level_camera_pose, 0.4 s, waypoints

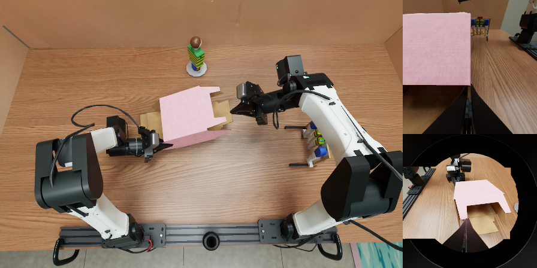R 98 598 293, -85 53 1, 1 0 100, 0. L -111 725 229, 95 29 15, 16 1 -99, 3. Camera 784, 0 94 35, 100 0 0
R525649323415553501501500600000 L472681307595529515516501401003

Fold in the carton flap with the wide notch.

R521649322414551496495500600000 L472681307594529515516500401000
